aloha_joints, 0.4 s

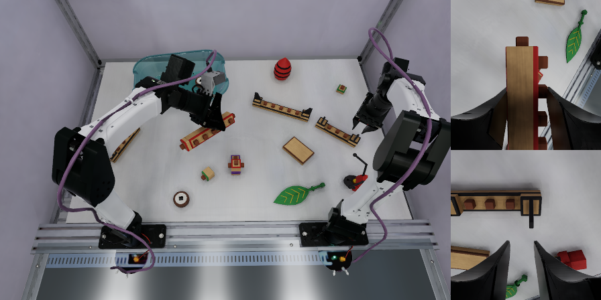R joints -22 100 78 -53 2 15, 327 -430 105, 23 -13 -96, -58 -81 -3, 27. L joints -27 94 77 -38 38 1, 296 38 184, 13 -76 -64, -69 -53 49, 43. Camera -165 17 872, 48 0 -88, -1 -100 -1
[-0.476, 1.646, 1.350, -0.657, 0.661, 0.015, 0.50, -0.377, 1.747, 1.370, -0.921, 0.040, 0.255, 0.31]

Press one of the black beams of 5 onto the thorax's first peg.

[-0.477, 1.636, 1.368, -0.649, 0.679, 0.013, 0.34, -0.406, 1.775, 1.289, -0.830, 0.061, 0.224, 0.31]
